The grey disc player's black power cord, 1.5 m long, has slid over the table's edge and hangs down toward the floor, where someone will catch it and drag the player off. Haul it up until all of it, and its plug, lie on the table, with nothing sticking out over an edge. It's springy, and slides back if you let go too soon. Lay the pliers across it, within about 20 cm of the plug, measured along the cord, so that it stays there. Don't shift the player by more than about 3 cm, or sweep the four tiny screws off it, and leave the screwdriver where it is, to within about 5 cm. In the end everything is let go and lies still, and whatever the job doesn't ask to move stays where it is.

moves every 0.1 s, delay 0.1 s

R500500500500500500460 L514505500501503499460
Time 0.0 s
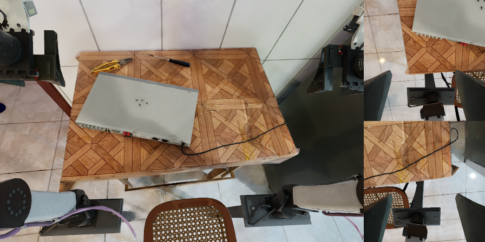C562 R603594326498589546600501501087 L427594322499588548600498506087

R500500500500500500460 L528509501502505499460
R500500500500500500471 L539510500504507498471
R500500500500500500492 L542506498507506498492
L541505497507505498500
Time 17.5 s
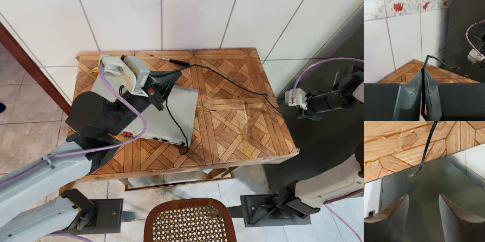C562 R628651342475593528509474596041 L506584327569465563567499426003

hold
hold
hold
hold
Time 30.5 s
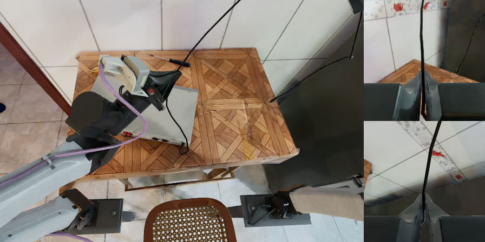C562 R587541356507513599557418507003 L506584327569465563567499426003

hold
hold
hold
hold
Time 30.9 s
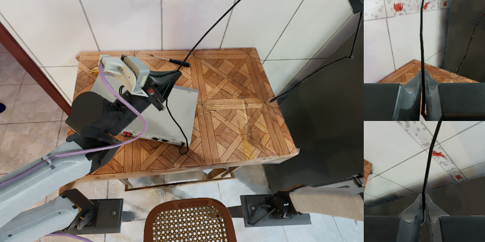C562 R587541356507513599557418507003 L506584327569465563567499426003

hold
hold
hold
hold
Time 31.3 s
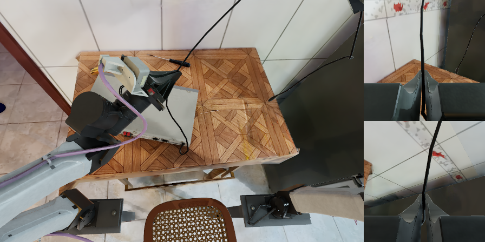C562 R587541356507513599557418507003 L506584327569465563567499426003

hold
hold
hold
hold
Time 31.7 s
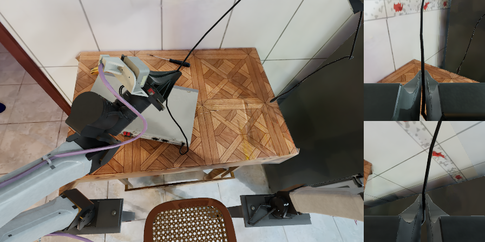C562 R587541356507513599557418507003 L506584327569465563567499426003

hold
hold
hold
hold
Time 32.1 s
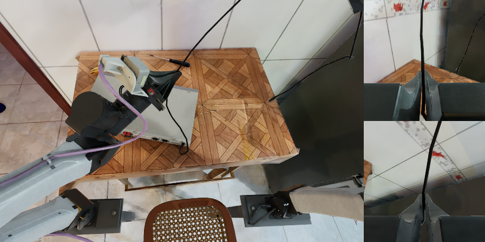C562 R587541356507513599557418507003 L506584327569465563567499426003

hold
L500500500499500500534
L500500500500500500534
L499500500500500500523
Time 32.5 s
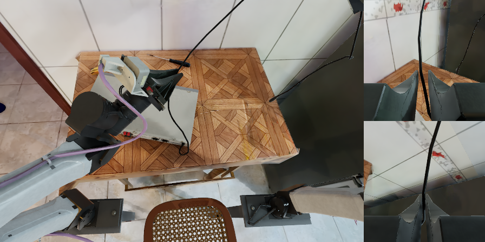C562 R587541356507513599557418507004 L506584327569465563567499426036

hold
hold
hold
R488500506500497508498 L487504495497498503500
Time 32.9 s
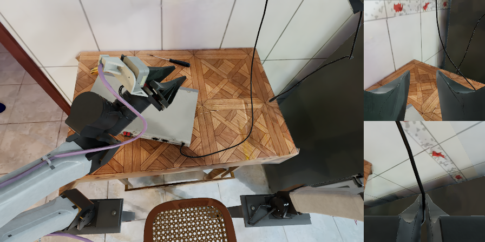C562 R587541356507513599557418507004 L506584327569465563567499426036

R475500512501495515498 L474507490494496506500
R464499517501492522498 L463507491494494507500
R460500519501491526498 L461509496495494508500
R460497518501491528498 L466516509495497510500
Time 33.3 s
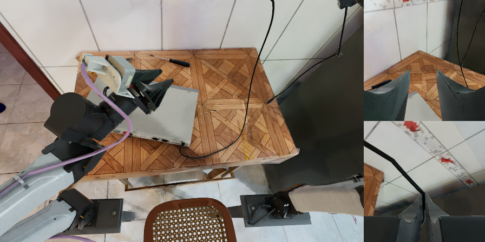C562 R578542361499513599568428510003 L494585325566474570572498431036

R459496516502490529498 L471520517495501511500
R459495516502490529498 L477521524495504512500
R458496516501490529498 L482516526496506511500
R459497516500490529498 L485509527498507511500
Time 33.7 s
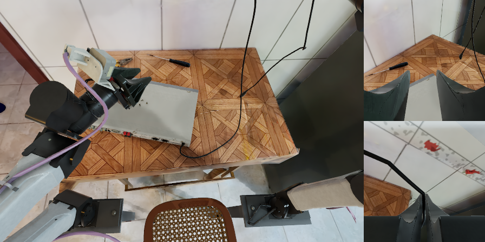C562 R567541366489510599582445515003 L484592332565486575576499434036

R461499515500490529498 L484506527499507511500
R464500513500489529498 L484506528499506511500
R466502511499489529498 L483507529499506511500
R468511511497489528498 L482507530499506511500
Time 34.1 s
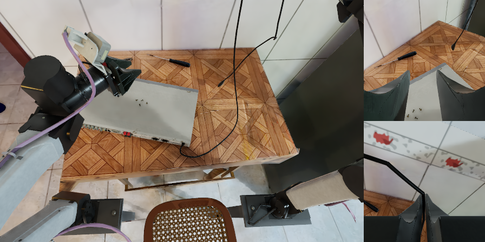C562 R555537371477498597594473522003 L475598343568499574574502432036

R468519512495488526498 L481508531499505511500
R471522510495488526498 L480509531500505512500
R474520508495488526498 L480509532501505512500
R479519504495488526498 L479510532501505512500
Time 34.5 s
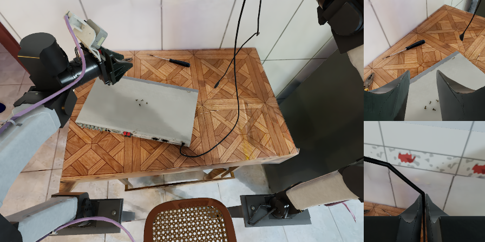C562 R546542376469490594595498532003 L468603353569510572572505431036

R484513500496488527498 L480511533501504512500
R489513496495490525498 L479513533501504512500
R493512493493492523498 L479514534501504512500
R500515492487499517498 L478516534501504512500
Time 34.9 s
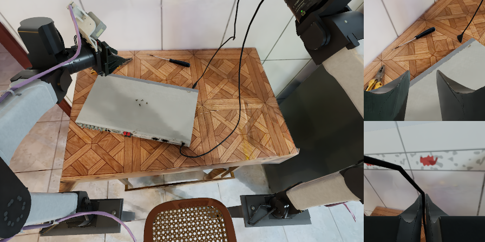C562 R540546377462485591589520540003 L462608362569520570570508429036

R505517491481504512498 L479517534501504512500
R512519489479509508498 L479518533502504512500
R516510487481511508498 L479519533502504512500
R522504484484512508498 L479521533501504512500
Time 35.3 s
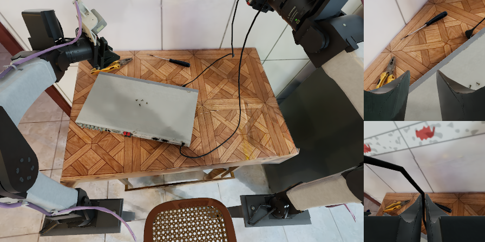C562 R541559375466506594589536530003 L455615372567531567568512427036

R527505482484513507498 L478522534500503512500
R531506480485512507498 L478524534500503512500
R535504480487512507498 L477526534501502512500
R536502480489512507498 L476528533500501512500
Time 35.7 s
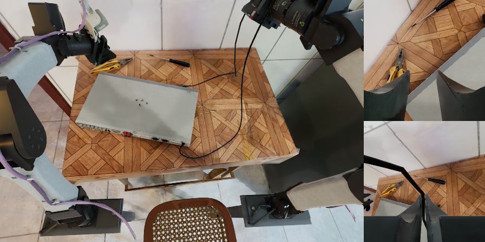C562 R547570368476532592590543509004 L448624382565541564564516424036

R538504481490512506498 L476530533499501512500
R537507481490511505498 L476530533499501512500
R536513480488510504498 L476531533499501512500
R535519480486509504498 L479526527500501511500
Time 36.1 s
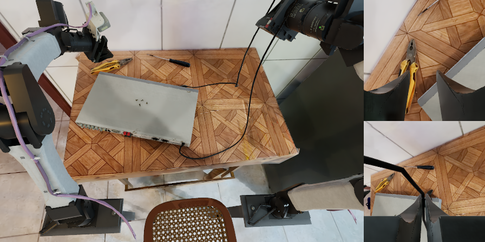C562 R559574362485544588589545493004 L443634391561550561561519423036

R532523480485508504498 L483521521500501509500
R531526480485508504498 L486517517500501507500
R530527479484507504498 L487515516500501506500
R520518485490505503498 L490513512500501505500
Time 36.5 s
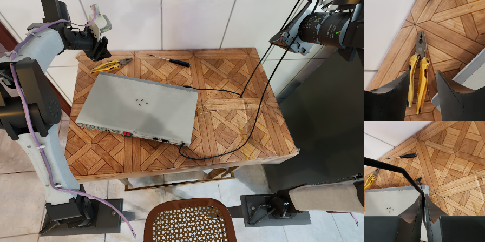C562 R568581357491557582587544478004 L439638396558554560559522423036

R517516486491504503498 L490514510499501504500
R517517485490504502498 L490513510499501504500
R520519484489505502498 L490514511500501504500
R513513489493503502498 L492513508
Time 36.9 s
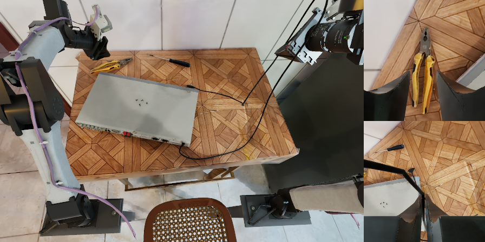C562 R574587353494566575585543469004 L438640398557557559558523422036

R510513491493503502498 L493513507
R510512491493503502498 L493511507499500502500
R511513492492503502498 L493511507
R510513493493503502498 L493512506
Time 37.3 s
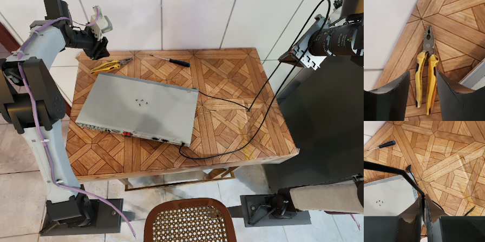C562 R577590351495571571584541464004 L437641400556558559557525422036

R508513495494503501498 L494512506
R508513496494503501498 L494512505498500502500
R508515495492503501498 L494511505
R509516495492503501498 L495511506
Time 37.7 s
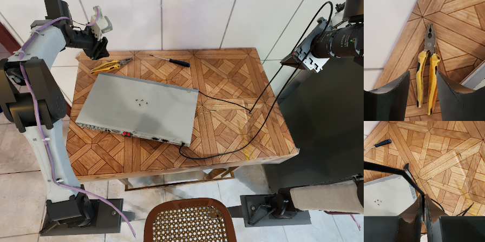C562 R579591349496573568583541461004 L436642400555559559558524422036

R506514497494502501498 L495510505
R504511499495502501498 L496510504
R504511498495501501498 L496510503
R504511498496501501498 L496509503
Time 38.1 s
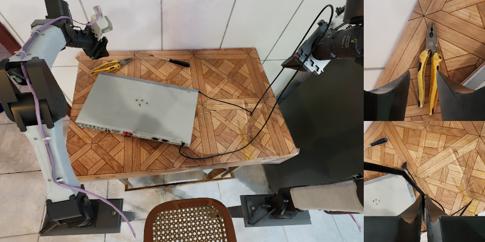C562 R580592349497575566582540459004 L435642401555559559557525422036

R503510499496501501498 L496510503
R503510499496501501498 L497509502
R502507499497501500498 L498505501
R502506499
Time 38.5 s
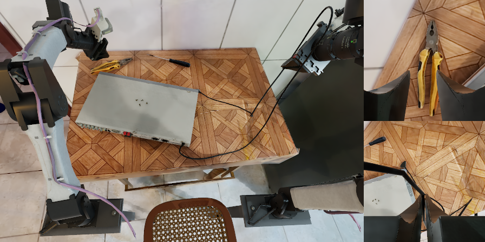C562 R581593348497576565582540458004 L435645401555560558557524422036

R501504499 L500498501
R501502500
hold
hold
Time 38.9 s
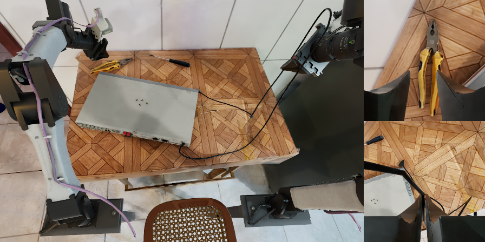C562 R581595348497577564582539457004 L435645402555560558557524422036

hold
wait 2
R502513501494497496498
R505526501488494491498
R507535505485491487498
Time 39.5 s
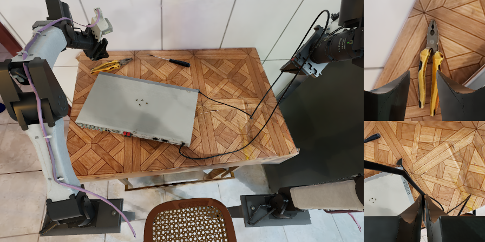C562 R581598348497580559582536455004 L435645402555560558557524422036

R508532507486488484498
R508527509488487483498
R509522511489486483498
R506520514489485483498
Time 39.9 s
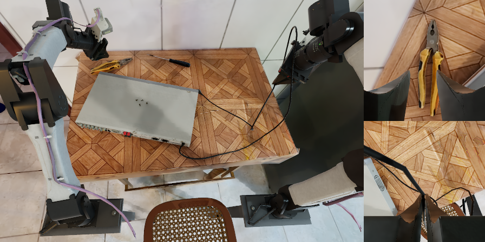C562 R584613348503592539589515457004 L435645402555560558557524422036

R504520516489485482498
R503520519490485483498
R502520520491486484498
R501521525498487488498
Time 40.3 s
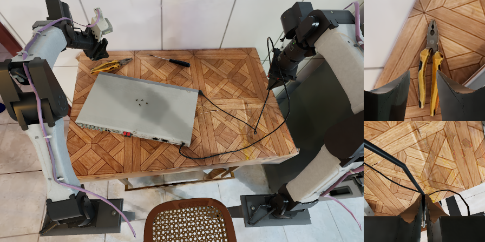C562 R585626351514597520595493469004 L435645402555560558557524421036

R499522528504488492498
R497522530507489494498
R495527524503490495498
R492531525501490495498
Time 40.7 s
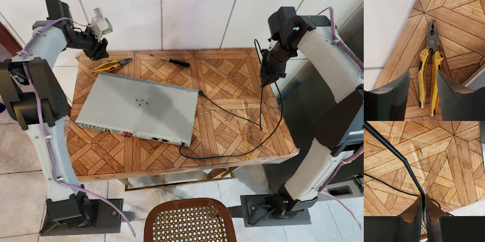C562 R584634362516595528597491477004 L435645402555560558557524422036

R490531526501490496498
R488528529502490496498
R487525530503490496498
R486523533504490497498
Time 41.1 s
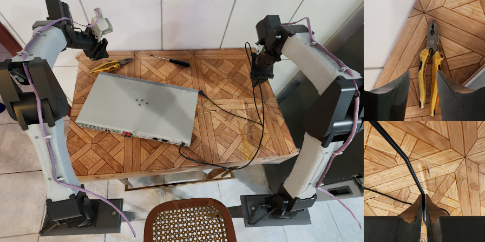C562 R582644369515595529598489483004 L435645402555560558557524422036

R485517538506490498498
R485515539507491498498
R484515537507491498498
R487509527506492498498
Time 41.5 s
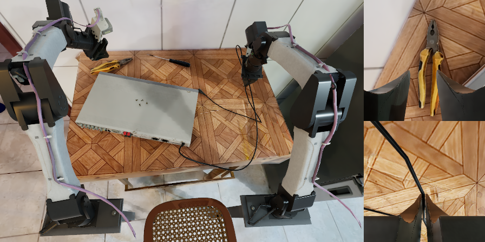C562 R579655378514594531599489489004 L435645402555560558557524422036

R489505521505493499498
R490502520506493499498
R490503520505494499498
R490506517503495499498
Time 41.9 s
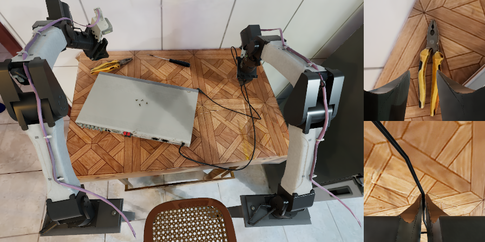C562 R578660382514593534599488493004 L435645402555560558557524422036

R490503514502495499498
R490502513502496499498
R490500513502496500498
R490501511502496500498
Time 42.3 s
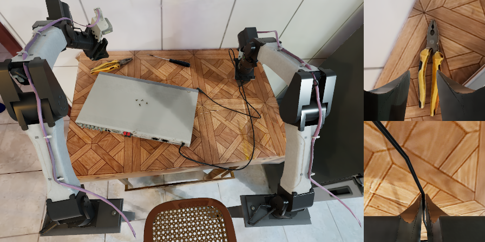C562 R578664384514594532599487494004 L435645402555560558557524422036

R491499509502496500498
R491499509502496500498
R491500510502496500498
R491502509501497500498
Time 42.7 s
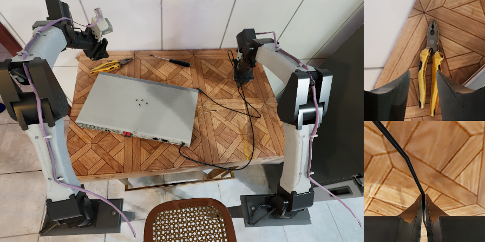C562 R578666384514594531599487494004 L435645402555560558557524422036

R491502508501497500498
R491499508502497500498
R491495509503497500498
R491493509503497500498
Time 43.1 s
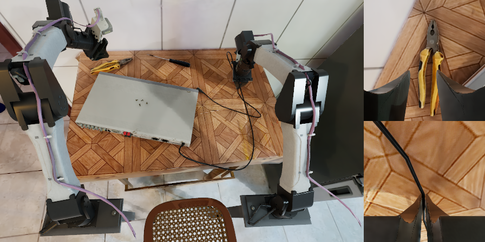C562 R578668384514594529599487495004 L435645402555560558557524422036

R491493509503496500498
R491494509503496500498
R491494509503497500498
R492495507503497500498
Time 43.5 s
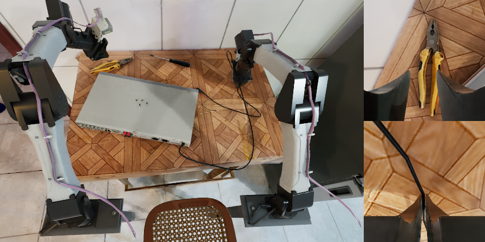C562 R577668385514594530599487495004 L435645402555560558557524422036

R495497504
R498499502
R500499502
hold
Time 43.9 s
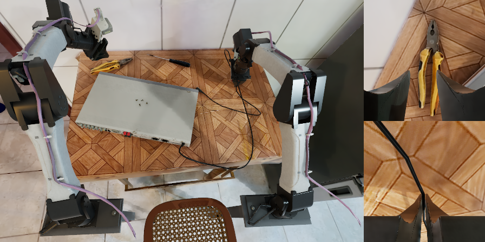C562 R575667386514594532599487497004 L435645402555560558557524422036

hold
hold
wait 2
R505499502502500492498
R510499505504499485498
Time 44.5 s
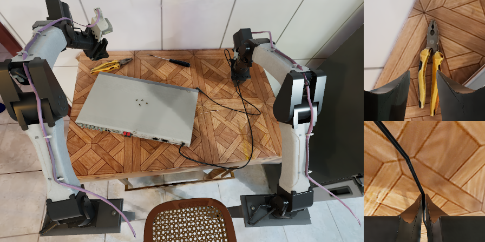C562 R575667387514593533599486497004 L435645402555560558557524422036

R514500506505498478498
R518502505505498474498
R522504503504499471498
R525508499502500470498
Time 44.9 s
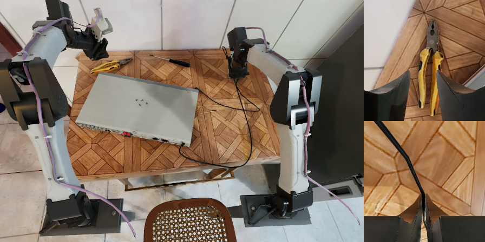C562 R576664391528586542595470498004 L435645402555560558557524422036

R526511497501500471498
R525510496500501473498
R523508494499501476498
R521507495500501477498
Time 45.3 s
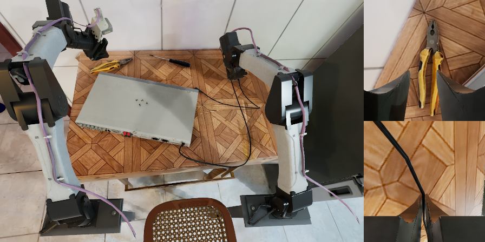C562 R581665394546575548586449497004 L435645402555560558557524422036

R519507495500501478498
R519507494499501478498
R517508492497501482498
R514508490496501487498
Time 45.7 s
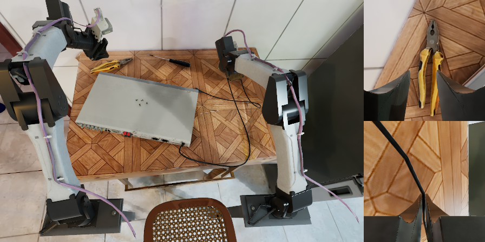C562 R584665396557564552576435495004 L435645402555560558557524422036

R511507490496501491498
R508508490496501493498
R507507491497502495498
R506508491497502495498
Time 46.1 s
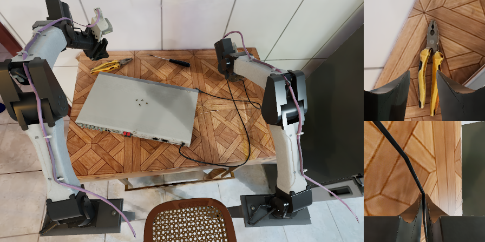C562 R586665396561560551572431496004 L435645402555560558557524422036

R505507493498501496498
R503506495498501498498
R502503497
hold
